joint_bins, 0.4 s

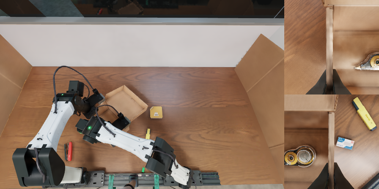R joints 67 124 116 -91 19 112, 202 77 159, 25 -26 -93, -71 -71 1, 6. L joints -1 93 72 -58 16 44, 331 213 149, 21 -26 -94, -71 -70 3, 6. Camera 27 -23 881, 48 -3 -87, -1 -100 2

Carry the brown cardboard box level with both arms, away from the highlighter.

125 128 128 130 130 121 0 127 133 133 127 127 126 0
